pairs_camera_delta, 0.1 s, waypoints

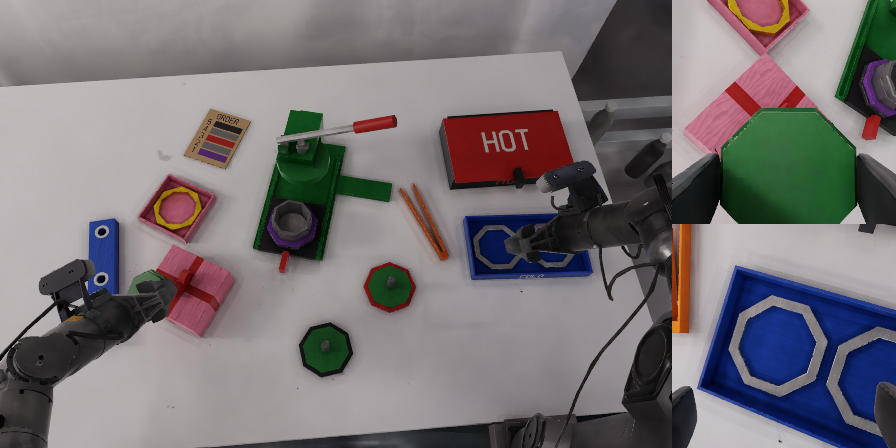R 317 20 835, -32 13 94, 91 -24 34, 92. L -265 102 739, 22 -24 95, 88 -38 -30, 69. Camera 860, 0 -42 -91

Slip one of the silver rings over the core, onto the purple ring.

R: position x=+30 y=-3 z=+29 rotation rx=+0.1 ry=+3.0 rz=-14.2 grip=+1 | L: position x=-60 y=+22 z=+23 rotation rx=-4.7 ry=-11.7 rz=+7.1 grip=-13
